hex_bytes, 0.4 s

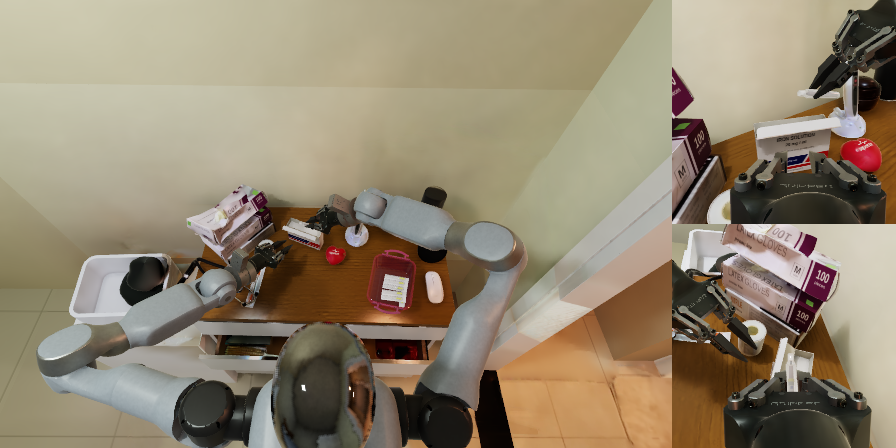R -82 1017 686, -65 70 29, 18 -23 96, 12. L -150 1068 642, 56 40 73, 79 0 -61, 26. Camera 1179, 1 83 56, 100 -1 0

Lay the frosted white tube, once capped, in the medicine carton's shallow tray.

7568BC9F38B7583B73FFF800800800800800800BE8
